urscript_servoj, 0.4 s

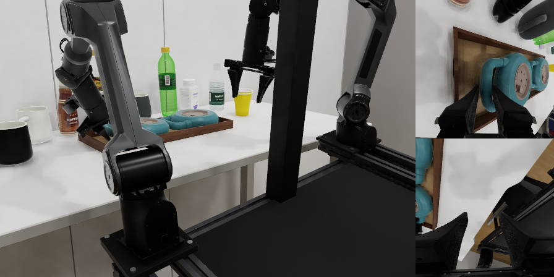R joints 44 78 -61 1 69 108, 190 -124 144, 11 10 -99, -90 -42 -14, 59. L joints -9 113 -78 -40 39 12, 447 139 35, 30 -51 -81, 1 -84 54, 27. Camera -533 597 315, 75 -61 -27, -63 -77 0
servoj([0.7663, 1.3619, -1.0602, 0.0151, 1.2020, 1.8845]) # right
rq_move(103) # right
servoj([-0.1587, 1.9758, -1.3672, -0.6946, 0.6763, 0.2137]) # left
rq_move(185) # left

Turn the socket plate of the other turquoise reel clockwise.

servoj([-0.1546, 1.9746, -1.3653, -0.6961, 0.6767, 0.2181]) # left
rq_move(147) # left
